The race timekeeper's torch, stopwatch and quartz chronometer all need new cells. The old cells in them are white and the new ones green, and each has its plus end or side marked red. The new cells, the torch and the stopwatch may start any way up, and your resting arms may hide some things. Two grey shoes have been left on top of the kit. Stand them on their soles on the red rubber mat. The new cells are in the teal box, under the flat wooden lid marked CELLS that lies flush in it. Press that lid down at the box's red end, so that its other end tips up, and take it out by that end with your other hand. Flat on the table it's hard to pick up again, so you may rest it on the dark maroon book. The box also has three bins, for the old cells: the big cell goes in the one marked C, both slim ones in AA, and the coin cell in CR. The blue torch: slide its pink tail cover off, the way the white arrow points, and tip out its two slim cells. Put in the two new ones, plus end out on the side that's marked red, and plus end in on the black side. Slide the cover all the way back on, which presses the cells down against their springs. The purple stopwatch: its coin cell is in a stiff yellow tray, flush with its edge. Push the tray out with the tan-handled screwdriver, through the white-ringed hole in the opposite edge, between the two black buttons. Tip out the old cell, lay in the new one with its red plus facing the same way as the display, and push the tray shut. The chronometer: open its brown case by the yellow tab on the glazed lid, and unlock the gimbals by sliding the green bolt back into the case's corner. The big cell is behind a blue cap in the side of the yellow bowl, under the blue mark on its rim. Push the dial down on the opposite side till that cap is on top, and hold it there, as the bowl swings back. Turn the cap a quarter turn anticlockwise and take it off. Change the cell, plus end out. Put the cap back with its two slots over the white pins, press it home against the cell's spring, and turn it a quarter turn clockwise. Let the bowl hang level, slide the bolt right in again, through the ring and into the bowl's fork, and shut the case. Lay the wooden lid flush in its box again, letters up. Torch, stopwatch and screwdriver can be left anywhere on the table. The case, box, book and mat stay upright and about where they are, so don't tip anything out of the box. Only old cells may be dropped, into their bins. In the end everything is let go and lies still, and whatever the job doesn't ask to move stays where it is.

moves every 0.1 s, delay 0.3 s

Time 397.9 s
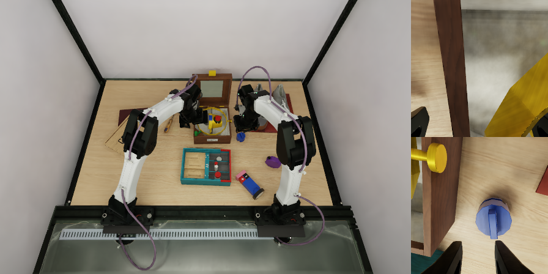C560 R542722386490599507596508526028 L494732402528596508596471503089

R508497506507497494500
R508497503505498494500
R508497502505498495500
R507497501504499495500
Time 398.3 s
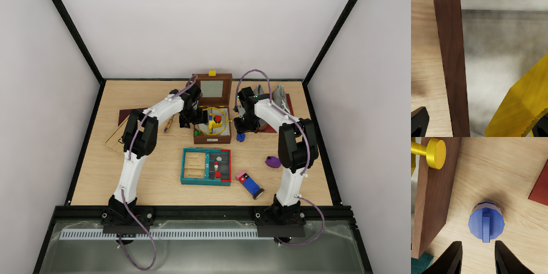C560 R543722388492599511595504530028 L494732402528596508596471503089

R504498501503499497500
R502499501
hold
hold
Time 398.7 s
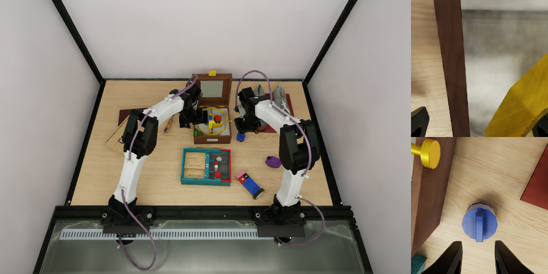C560 R544721388496599515595499531028 L494732402528596508596471503089

hold
hold
hold
R499508499
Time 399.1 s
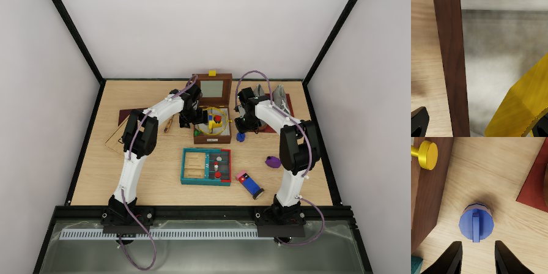C560 R545721388497599516595498532028 L494732402528596508596471503089

R498514499
R498517500
R497513501
R497513503
R497514502
R497517500
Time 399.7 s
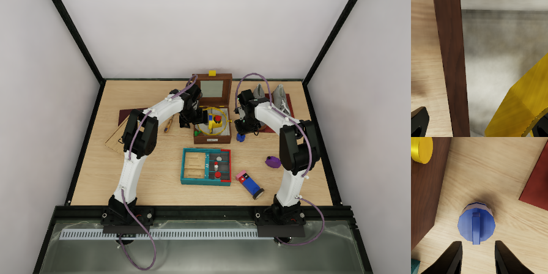C560 R545724387497599516595498532028 L494732402528596508596471503089

R497518500
R497519500
R498520500
R499519499497500500500
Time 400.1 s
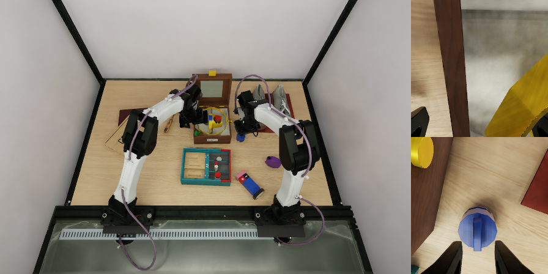C560 R544725388496598518595498532028 L494732402528596508596471503089

R499516499496501499500
R499514499496501499500
R499512500497501500500
R500511500497501500500
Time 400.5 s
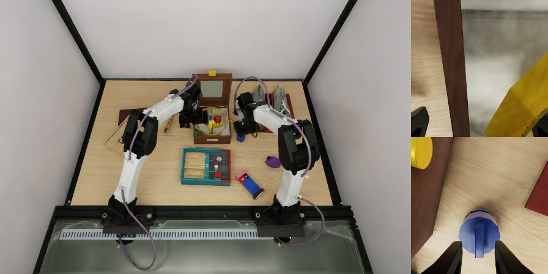C560 R544727388496598518595498533028 L494732402528596508596471503089

R500510500
R500509500
R500506500
hold
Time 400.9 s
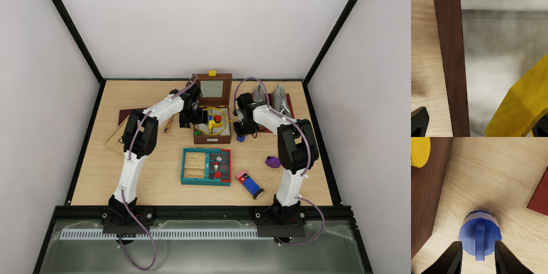C560 R544729388496599517594498533028 L494732402528596508596471503089

R499498502
R499497502
R499497502
R499497502
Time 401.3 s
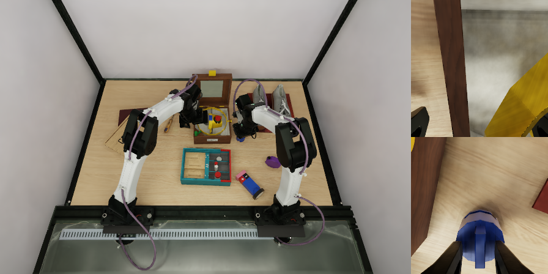C560 R544731387497599515595498532028 L494732402528596508596471503089

R499498502
R499498502
R499498502
R499498502
R499498502
R499498502
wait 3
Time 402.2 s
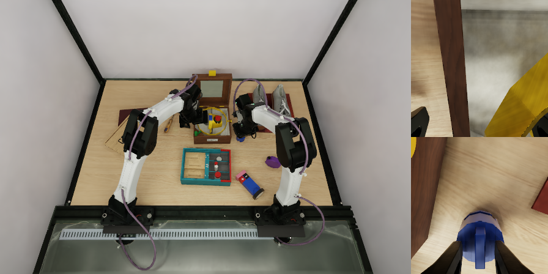C560 R544731388497599515595498532028 L494732402528596508596471503089

hold
R501500499500500500472
R501500499500500500472
R500500499500500500485
R500500499500499500493
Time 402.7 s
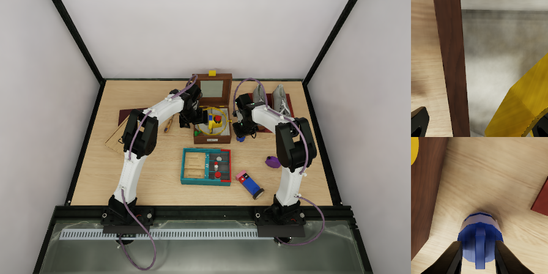C560 R544730388497599515595498532015 L494732402528596508596471503089

R500500499500500500493
R501500499500500500493
R499476500500499500493
R497453500501498500493
R491431502502495499493
R488418501503493499493
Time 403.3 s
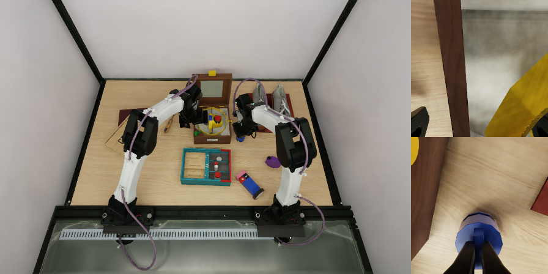C560 R544730388497599515595498532007 L494732402528596508596471503089

R485416496502490499493
R485420490500489498493
R485426487499487497493
R483431488498486496493
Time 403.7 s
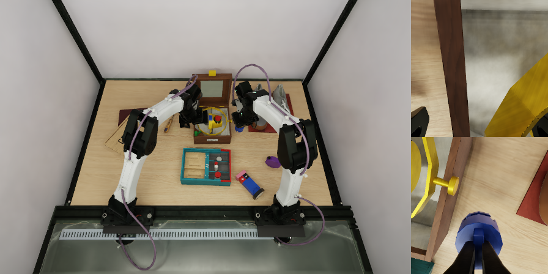C560 R539709394494597522594498535007 L494732402528596508596471503089

R475450491499481494493
R468470495499478493493
R470506494498478492493
R474528496498480492493
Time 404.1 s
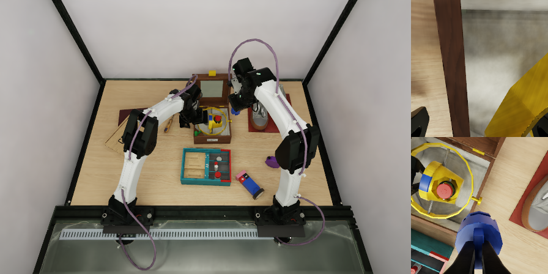C560 R531680397488594532589496545007 L494732402528596508596471503089

R480541499499483492493
R486531504501488495493
R486524509505490497493
R488521510506492499493
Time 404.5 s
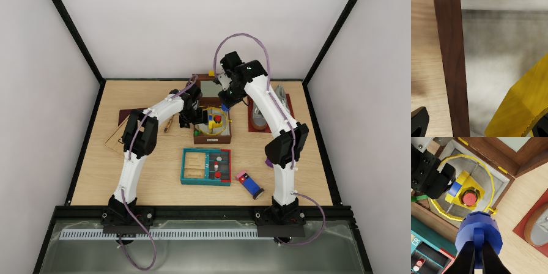C560 R522684394488596526578493562007 L494732402528596508596471503089

R490524508504493498493
R491519507504493498493
R491510507505494499493
R493511505505495499493
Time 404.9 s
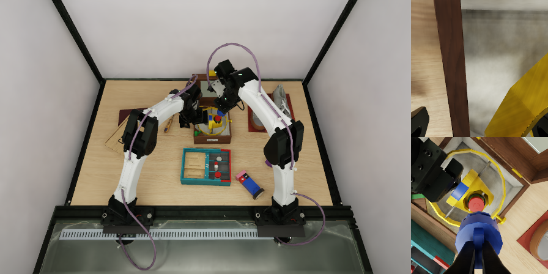C560 R518693395488596526574491567007 L494732402528596508596471503089

R495512503503495498493
R496512502503496498493
R496508503503496499493
R496510503503496498493
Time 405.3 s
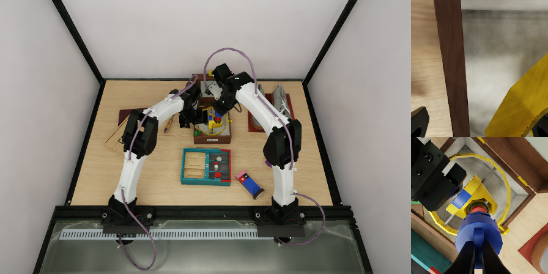C560 R516696397486595528571490570007 L494732402528596508596471503089

R497508501502496498493
R498505501502497498493
R499505500502497498493
R500505499501498498493
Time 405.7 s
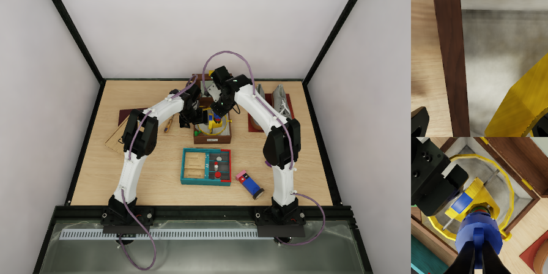C560 R515697398485594529570489571007 L494732402528596508596471503089

R500505499501498498493
R501504499
R501503499
hold
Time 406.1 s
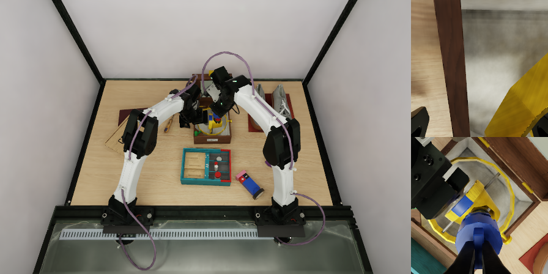C560 R515698398485594530569488571007 L494732402528596508596471503089

R501498500
R500497500
R500497499
R500496499
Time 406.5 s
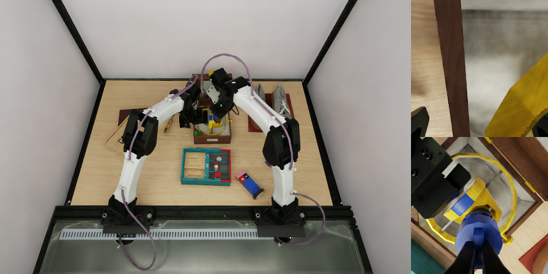C560 R515700398486595530568487572007 L494732402528596508596471503089

R500496499
R500496499
R500496500
R500497500
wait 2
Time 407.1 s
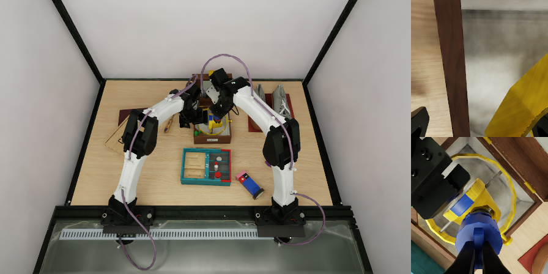C560 R515699398486594530568487572007 L494732402528596508596471503089

hold
R501503501499500501493
R502505502498500502493
R502507502498500502493
R502510502497500503493
R502513503497499503493
R502514503496499504493
R502511504497499503493
R501509503497499503493
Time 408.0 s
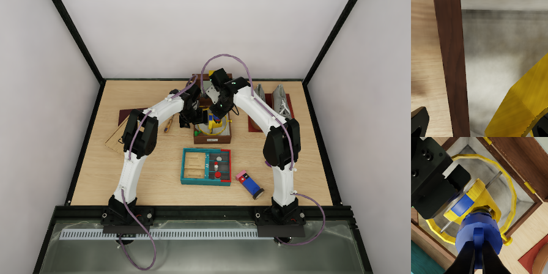C560 R515700398485595529568488573007 L494732402528596508596471503089

R500509502498499502493
R500509502
R500509502
R501508502
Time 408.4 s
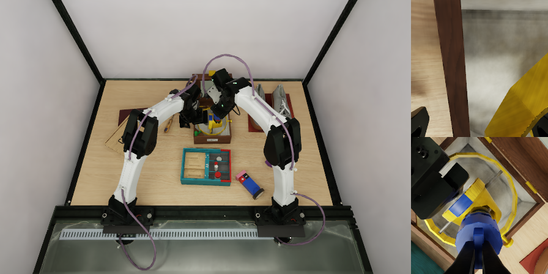C560 R515701398484594529568490573007 L494732402528596508596471503089

R501508502
R501507501
R500506500
R499506500
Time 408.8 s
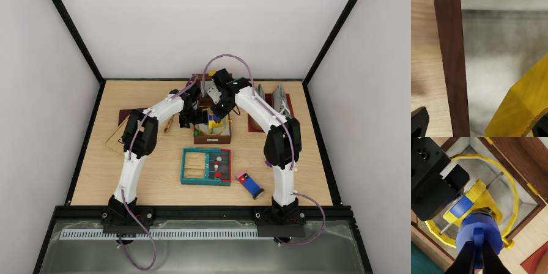C560 R515701398482594528568491573007 L494732402528596508596471503089

R499506499
R499505500
R500505500
R500504500
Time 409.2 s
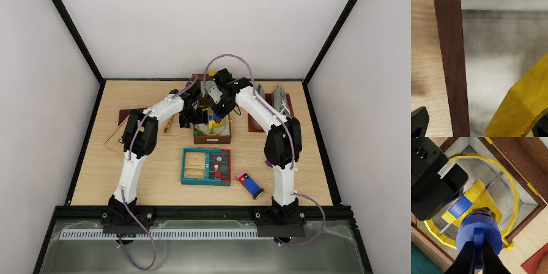C560 R515702398482594528568491573007 L494732402528596508596471503089

R500503500
hold
hold
hold
R500502500
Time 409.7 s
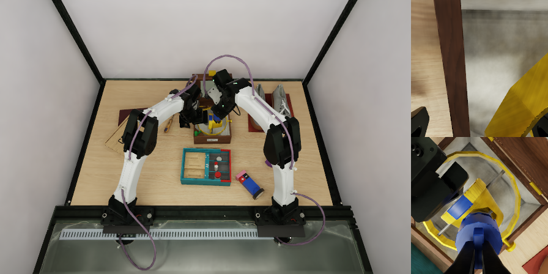C560 R515703399482595527568492573007 L494732402528596508596471503089

R500505501500501499493
R500507501
R500509502
R500510502
R500509502500501499493
R500506502
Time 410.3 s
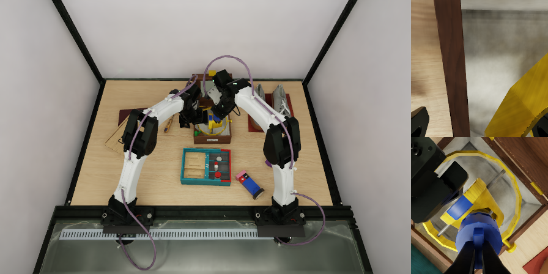C560 R515704399483595527567492573007 L494732402528596508596471503089

R500505502
R500505502
R500505502
R500505501
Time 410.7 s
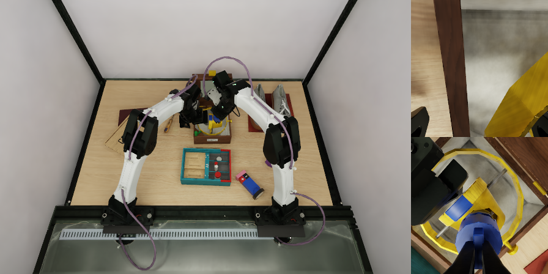C560 R515705399483595526567492573007 L494732402528596508596471503089

R500505501
R500505500
R501505499
R502505498
R502505498498501499493
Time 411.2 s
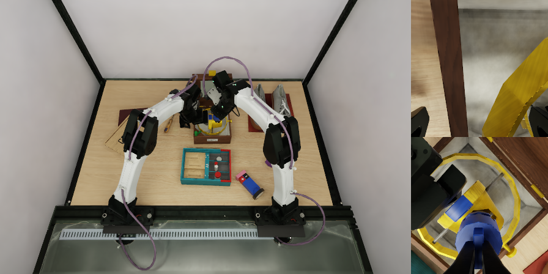C560 R515705400482594528568491573007 L494732402529595508596471503089

R502505497497501499493
R502505497498501499493
R501502500493501497493
R500498502488500496493
R500495504484500494493
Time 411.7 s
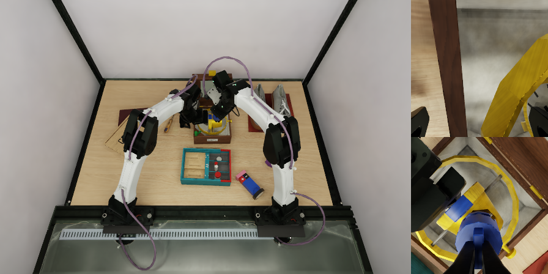C560 R515705400482594528568491573007 L494732402529595508596471503089

R501493501481500494493
R502493494485499496493
R502493492490499499493
R503494491495499501493
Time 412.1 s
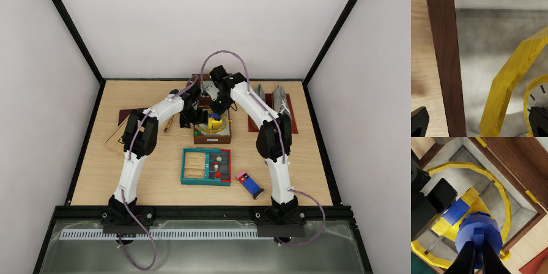C560 R514705404488598519568495573007 L494732402529595508596471502089

R502493491497499501493
R502493491497499501493
R502493491497499500493
R502493491497499500493
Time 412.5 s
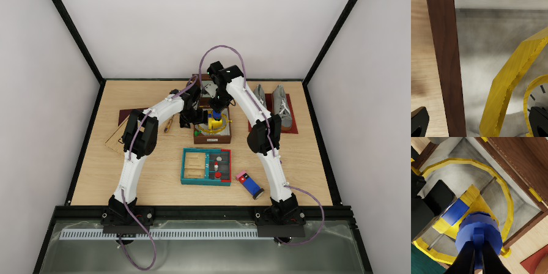C560 R514705404489599513569498573007 L494732402529595508596471502089

R501493493
R500494496
R499494500
R499494503
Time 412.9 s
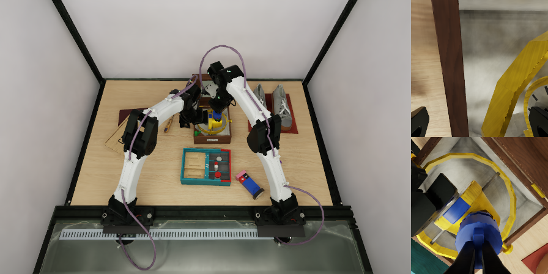C560 R515705402490599509569500573007 L494732402528596509596472503089

R498494503503500501493
R499495504503500501493
R499496503
R499496503
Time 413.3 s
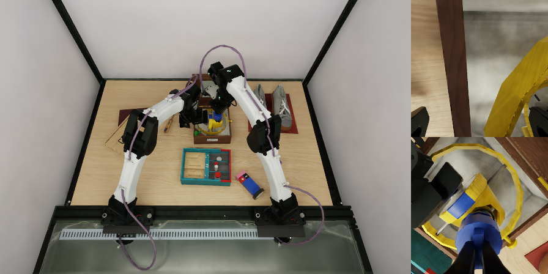C560 R515704401490599508568501573007 L493732402528596509596472503089

R499496503
R499497503
R500497501
R501497500
R501497499
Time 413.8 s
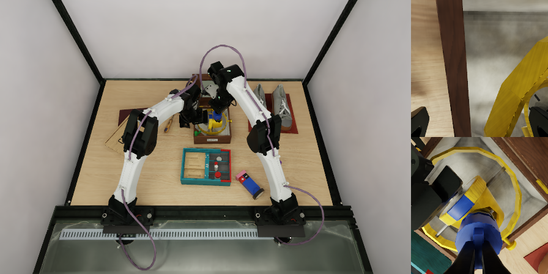C560 R514704402489599510568500573007 L493732402528596509596472503089

R501496499
R501496499
R501496499
R501496500
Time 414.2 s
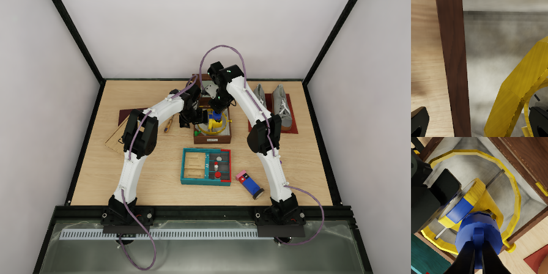C560 R514704402489599510568500573007 L493732402528596509596472503089

R500498500
R500500500
hold
hold
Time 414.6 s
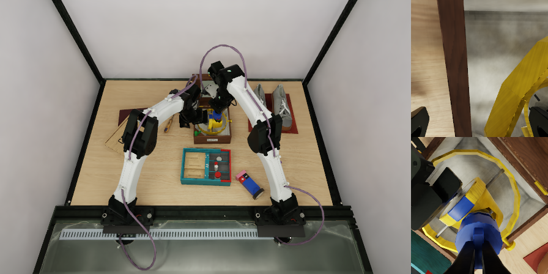C560 R514703402489599510568500573007 L493732402528596509596472503089

R503500501498500504493
R505499503496500507493
R507499504495500509493
R505499504495500508493
R502499501496500505493
R497501498497499503493
R496508496496499502493
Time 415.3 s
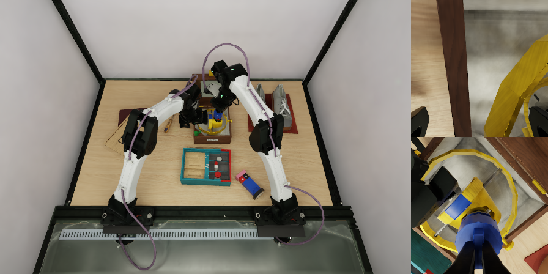C560 R517703403484598509569505572007 L493732402528596508596472503089

R497511496495499501493
R497512496495499501493
R498510497496499500493
R499510498497499500493
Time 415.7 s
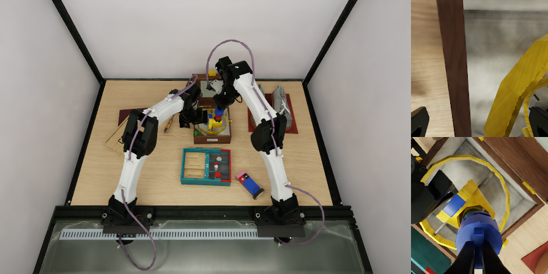C560 R517700404481598509569507572007 L493732402528596508596472503089

R499509499
R500507500
R500506500
R501505500
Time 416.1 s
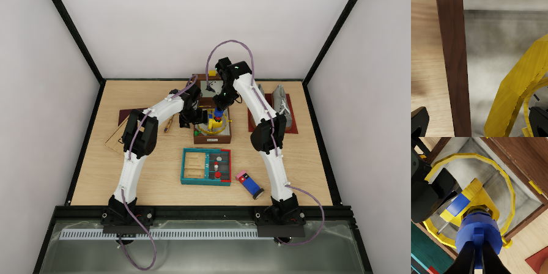C560 R517701403480598507569508572007 L493732402528596508596472503089

R500502500
hold
R500498501
R500498502
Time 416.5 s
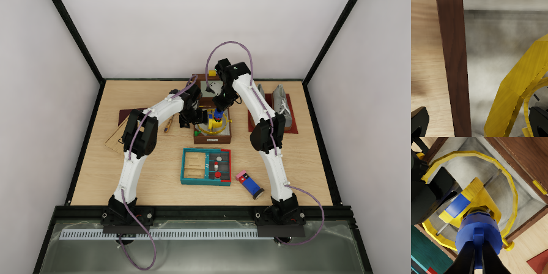C560 R517703403481598505568509572007 L493732402528596508596472503089

R500498502
R499497502
R499497502
R500497502
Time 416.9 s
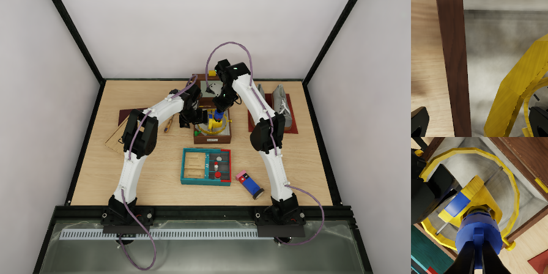C560 R517703403481598505568510572007 L493732402528596508596472503089

R500497502
R500497502
R499497501
R500497501
R500497501
R500497501
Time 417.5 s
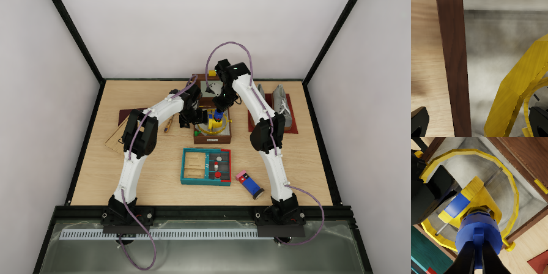C560 R517703403481598506568509572007 L493732402528596508596472503089

R500498501
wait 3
R499502500
R499505500499499500493
R499506500
R499509499
R498512498497499500493
